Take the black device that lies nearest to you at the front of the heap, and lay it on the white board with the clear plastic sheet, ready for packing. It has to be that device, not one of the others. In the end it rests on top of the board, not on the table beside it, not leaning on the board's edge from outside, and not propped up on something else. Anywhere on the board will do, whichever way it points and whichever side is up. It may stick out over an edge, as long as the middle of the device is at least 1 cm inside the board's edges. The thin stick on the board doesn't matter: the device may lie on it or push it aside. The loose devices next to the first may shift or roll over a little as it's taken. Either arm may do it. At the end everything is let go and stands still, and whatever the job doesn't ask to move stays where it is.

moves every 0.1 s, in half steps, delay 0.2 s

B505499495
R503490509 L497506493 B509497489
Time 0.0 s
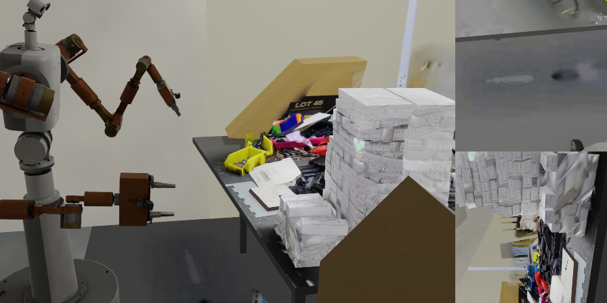C520 R460665583599509513492600498084e304667571 L442661819548587509519500402084e366671816 E500539

R503490507 L497506493 B514496485
R501494504 L499504496 B517494483
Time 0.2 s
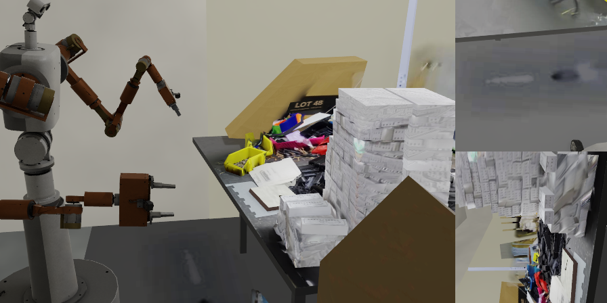C520 R460665583599509513492600498084e304667571 L443661819548587509519500402084e367671816 E500539

R502498502 B519494481
B519494480
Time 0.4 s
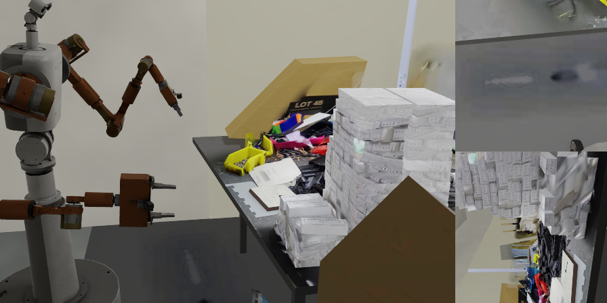C520 R461665581599509512492600498084e304667571 L447662817548588509517500401084e370671815 E500539

B519494480
B519494480
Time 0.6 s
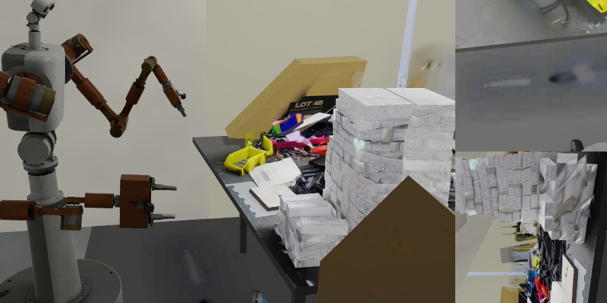C520 R461665578599508510492600498084e305667571 L452662814548588508515500401084e375671814 E500539

B519494480
B519494480
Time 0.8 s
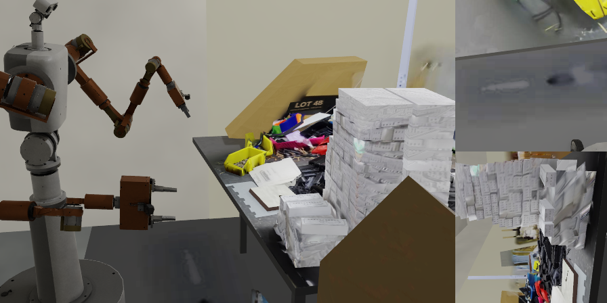C520 R462665575599508508492600499084e305667571 L457662811548588507513500401084e381671812 E500539

B519494481
B519494481
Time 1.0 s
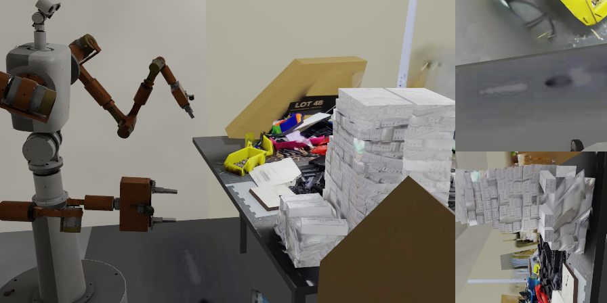C520 R462665572599508506492600499084e306667571 L462662808548588506511500401084e386671811 E500539

B519494480
B519494480
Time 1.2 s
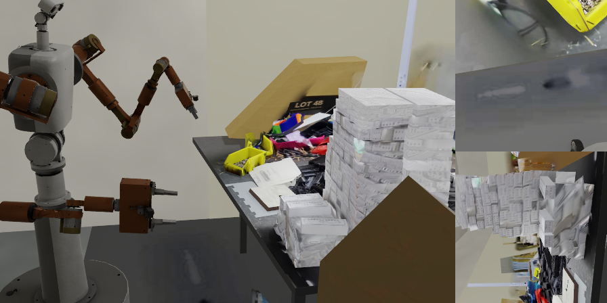C520 R463665569600508505492600499084e306667571 L467662805548588505510500400084e390671809 E500539

B519494480
B519494480
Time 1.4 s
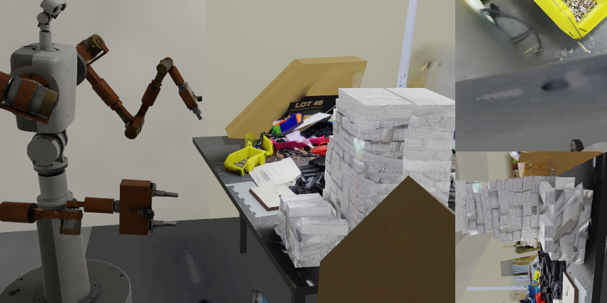C520 R463665566600508503492600499084e307667571 L472662802548588504508500400084e395671808 E500539

B519494480
B519494480
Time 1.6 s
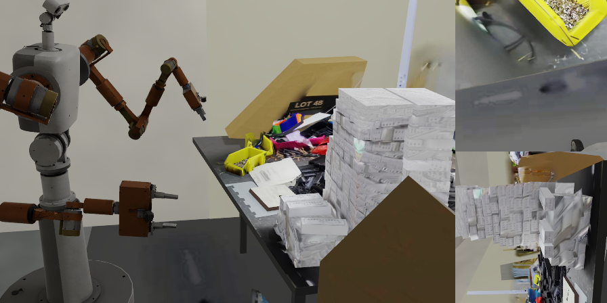C520 R464665563600508501492600499084e307667571 L476662799548588503506500400084e400671806 E500539

B519494480
B519494480
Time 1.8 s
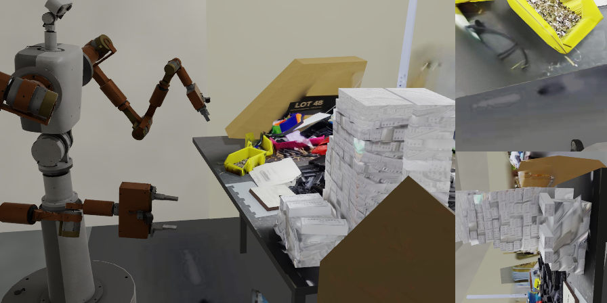C520 R464665560600508499492600499084e308667571 L481662796548588502504500400084e405671804 E500539

B519494481
B519494480
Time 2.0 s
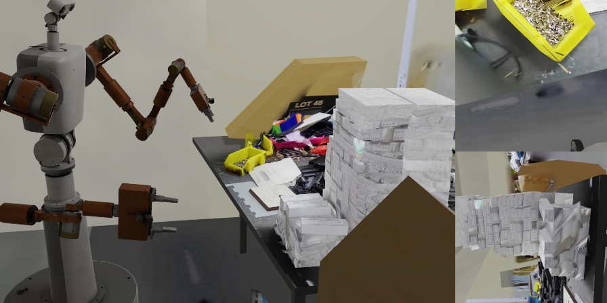C520 R464665557600508497492600499084e308667570 L486662792548588501502500400084e410671802 E500539

B519494481
B519494480
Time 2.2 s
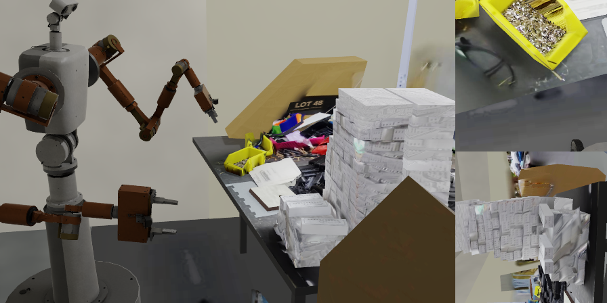C520 R464665554600508495492600500084e308667570 L490662789548588500500500400084e415671800 E500539

B519494480
B519494480
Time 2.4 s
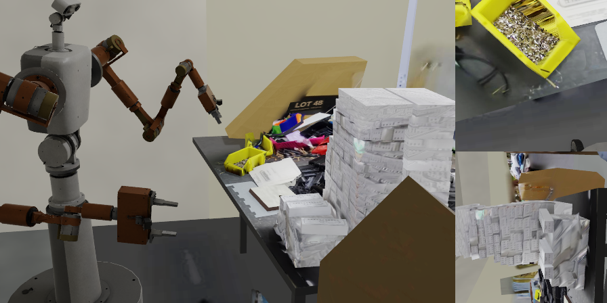C520 R464665551599508493492600500084e309667570 L495662785548588499498500400084e420671798 E500539

B519494480
B519494480
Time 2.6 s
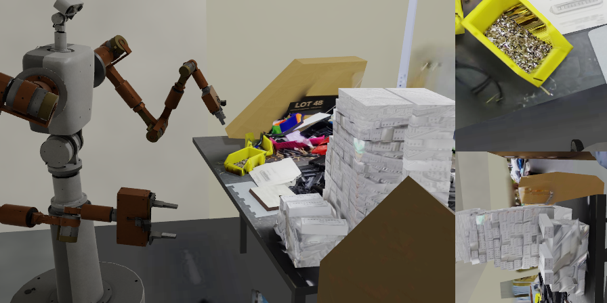C520 R464665548599508491492600500084e309667570 L499662781548588499496500400084e424671795 E500539

B519494480
B519494480
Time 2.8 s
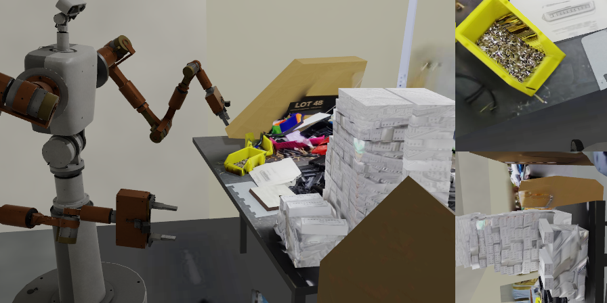C520 R464665545599508489492600500084e310667570 L504662778548588498494500400084e429671793 E500539

B519494480
B519494480
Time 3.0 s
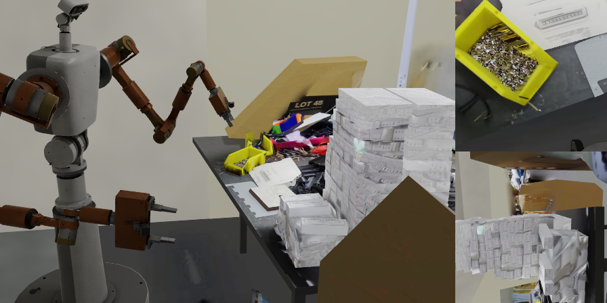C520 R464665542599508488492600500084e310667570 L508662774548588497493500400084e434671790 E500539

B519494480
B519494480
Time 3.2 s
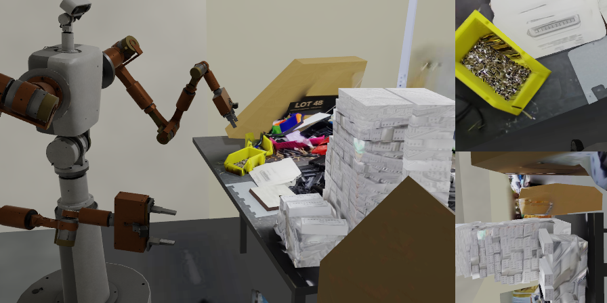C520 R464665539599508486492600500084e311667570 L512662770548588496491500400084e438671788 E500539

B519494480
B519494481
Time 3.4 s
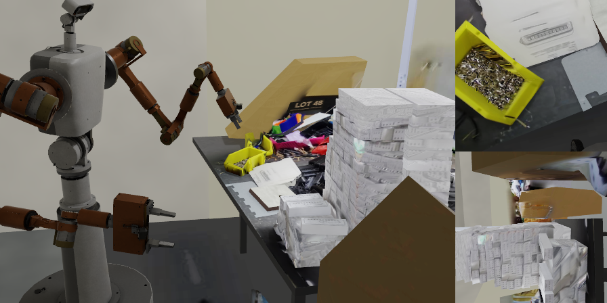C520 R464665535598508484492600501084e311667569 L517662766548588495489500401084e443671785 E500539

B519494481
B519494481
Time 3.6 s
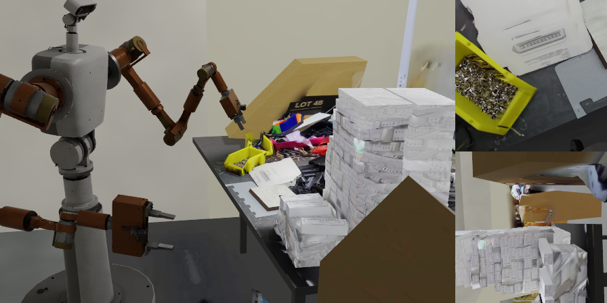C520 R464665532598508482492600501084e311667569 L521662762548588494487500401084e447671783 E500539

B519494480
B519495480
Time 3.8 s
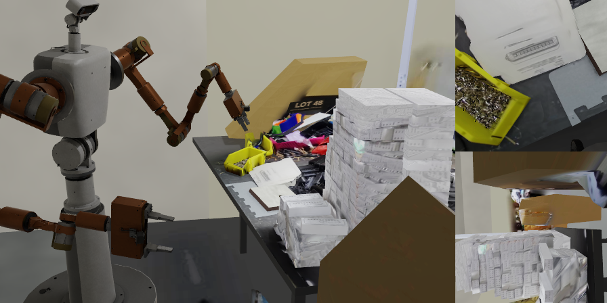C520 R464665529598508480492600501084e312667569 L525662758548588493485500401084e452671780 E500539

B519495480
B519495480
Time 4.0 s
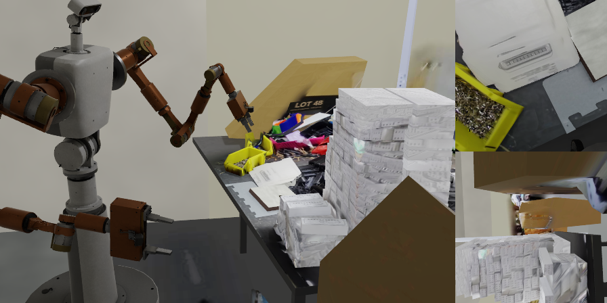C520 R463665526597508478492600501084e312667569 L529662753548588492483500401084e456671777 E500539

B519494480
B519494480
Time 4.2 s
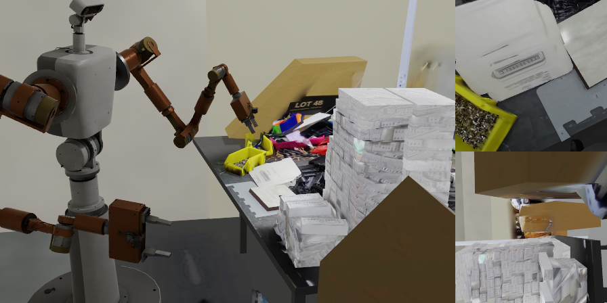C520 R463665524597508477492600501084e313667569 L532662749548588491481500402084e460671774 E500539

B519494480
B519494480
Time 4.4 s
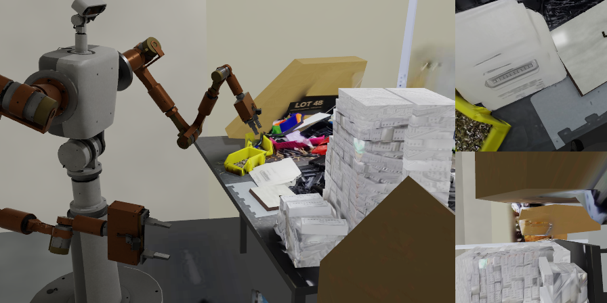C520 R462665520596508475492600501084e313667569 L536662745547588490479500402084e465671771 E500539

B519494480
B519495480
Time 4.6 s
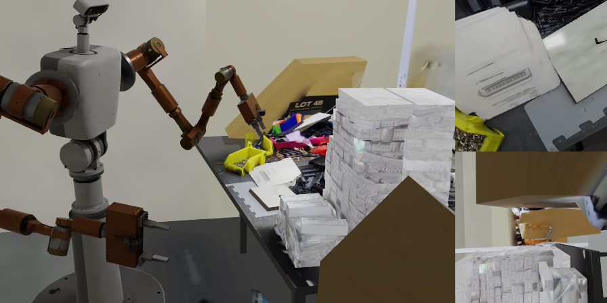C520 R462665517596508473492600502084e314667568 L540662740547588490478500403084e469671768 E500539

B519495480
B519495481
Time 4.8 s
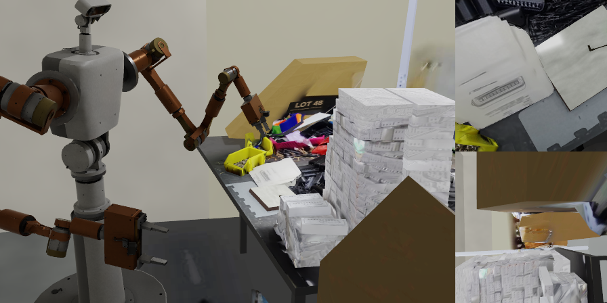C520 R461665514595508471492600502084e314667568 L543662736547588489476500403084e473671765 E500539

B519494480
B519494481
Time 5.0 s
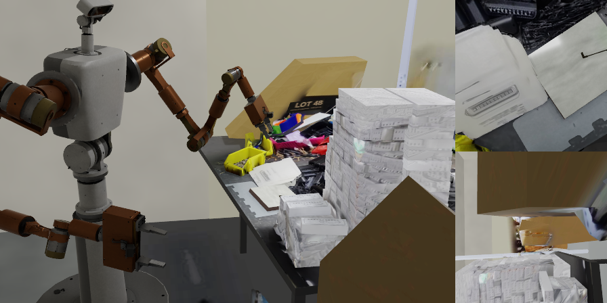C520 R460665512595508469492600502084e314667568 L547662731547588488474500403084e477671762 E500539

B519494480
B519495480
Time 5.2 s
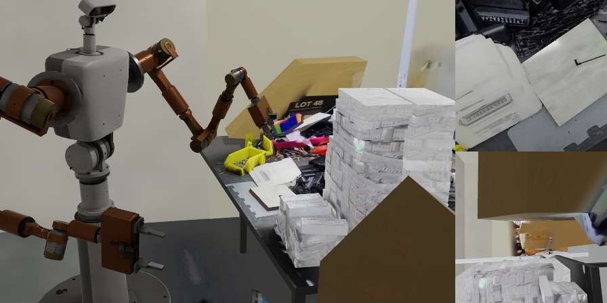C520 R460665509594508468492600502084e315667568 L550662727547588487472500404084e481671758 E500539

B519495480
B519495480
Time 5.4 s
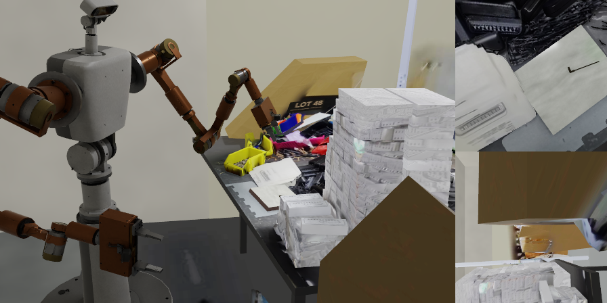C520 R459665506594508466492600502084e315667568 L554662722546588486470500404084e485671755 E500539

B519494480
B519494480
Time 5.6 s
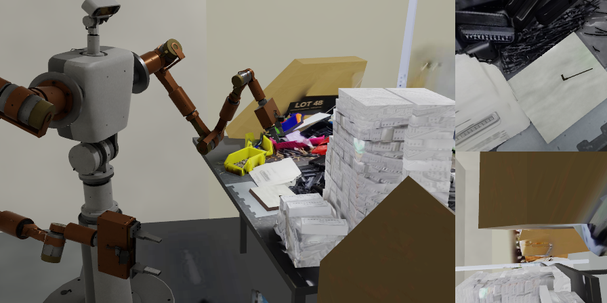C520 R458665503593508464492600502084e315667567 L557662717546588485469500405084e489671752 E500539

B519494480
B519495481
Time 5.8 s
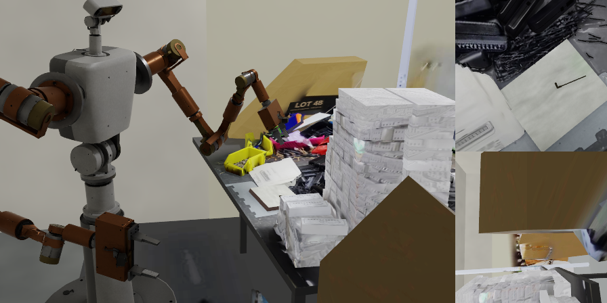C520 R457665500592508462492600502084e316667567 L560662713546588484467500406084e493671748 E500539

B519495481
B519495480
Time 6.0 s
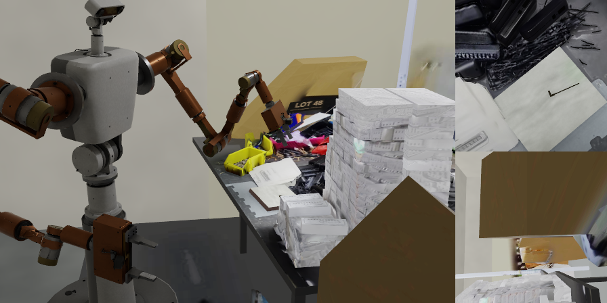C520 R456665497591508460492600503084e316667567 L563662708545588483465500406084e496671744 E500539

B519495480
B514496485
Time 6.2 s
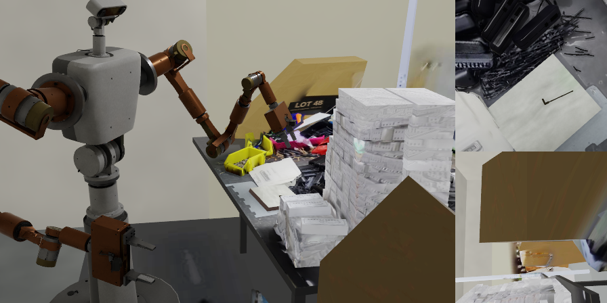C520 R455665494591508459492600503084e317667567 L566662703545588483463500407084e500671741 E500539

B509498491
hold
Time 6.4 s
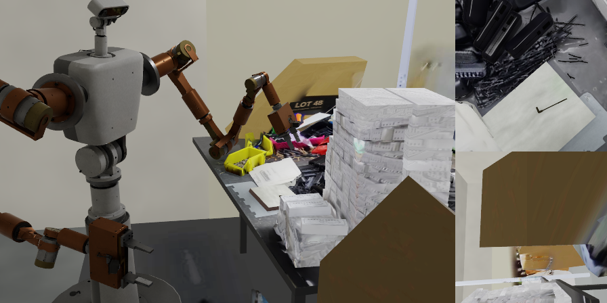C520 R454665491590508457492600503084e317667567 L569662698545588482462500408084e503671738 E500539

hold
hold
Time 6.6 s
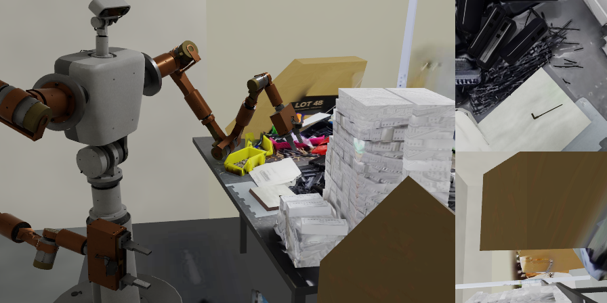C520 R454665491590508456492600503084e317667567 L570662696545588481461500408084e505671736 E500539

hold
hold
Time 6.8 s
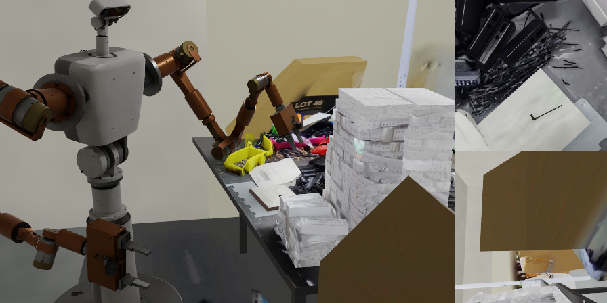C520 R454665490590508456492600503084e317667567 L570662696545588481461500408084e505671736 E500539

L508510499501506502475
L518520496501512502475
L533546491503522503491
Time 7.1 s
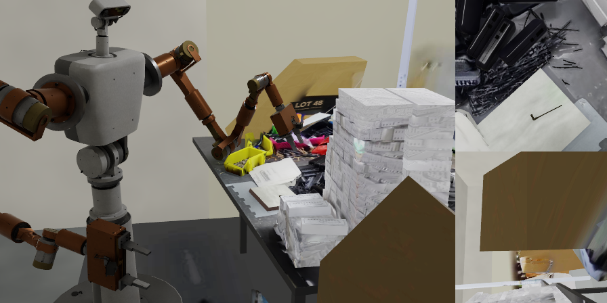C520 R454665490590508456492600503084e317667567 L570662695544588480459500409068e505671736 E500539

L548568489504532505500
L556584488505540506500
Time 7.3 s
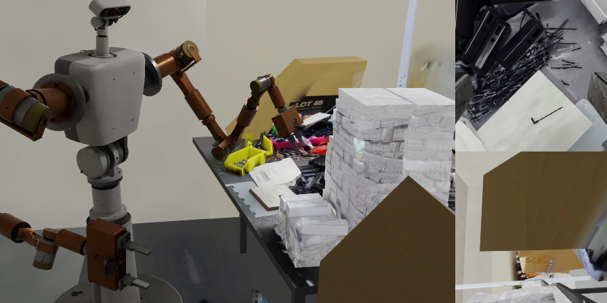C520 R454665490590508456492600503084e317667567 L574666694542588478452501413060e504671739 E500539

L560588486507542506500
L557592485508542507500
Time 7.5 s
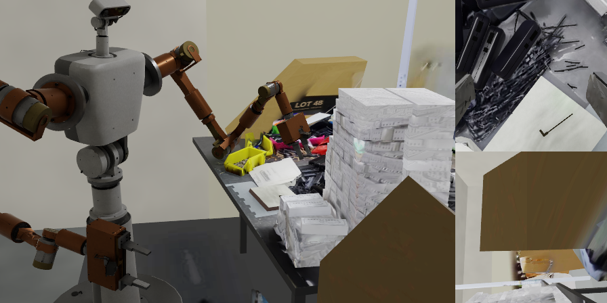C520 R454665490590508456492600503084e317667567 L580675693536590474439502421060e505670743 E500539

L554592484506542508500
L547586483505538506500
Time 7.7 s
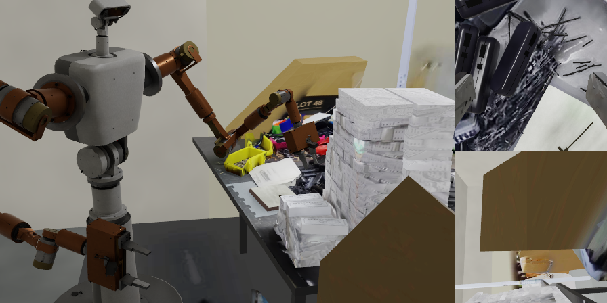C520 R454665490590508456492600503084e317667567 L586686691529591472427502432060e507669746 E500539

L539578480504536505500
L527564481504528505500
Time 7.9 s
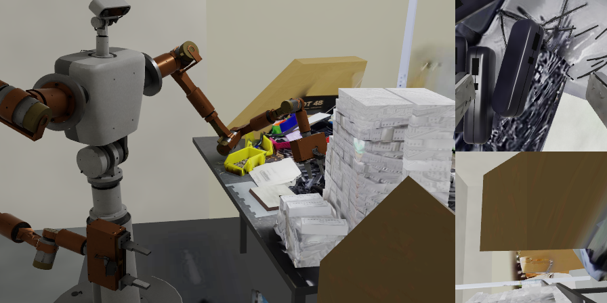C520 R454665490590508456492600503084e317667567 L591695690523593469418501443059e509667747 E500539

L518550485503522503500
L508532490501516502500
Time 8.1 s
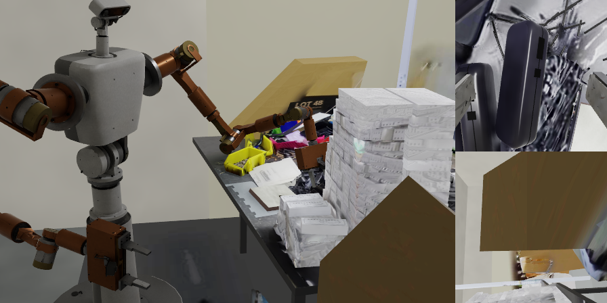C520 R454665490590508456492600503084e317667567 L594702688517593469412501453059e512666747 E500539

L506520493501508502500
L503508497
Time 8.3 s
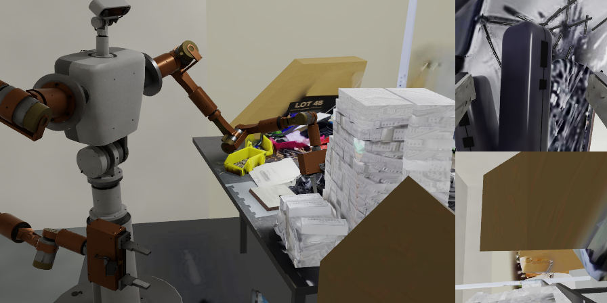C520 R454665490590508456492600503084e317667567 L595706686515594468409500459059e513665746 E500539

hold
hold
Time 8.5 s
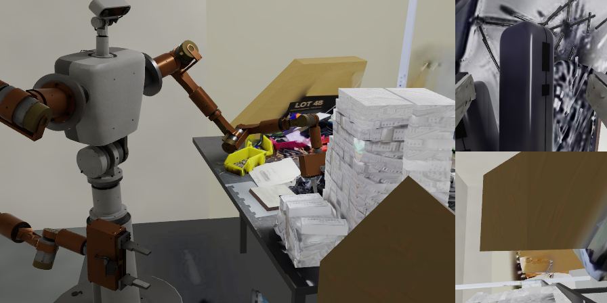C520 R454665490590508456492600503084e317667567 L595707686514594469408500460059e514664746 E500539

hold
L504506498
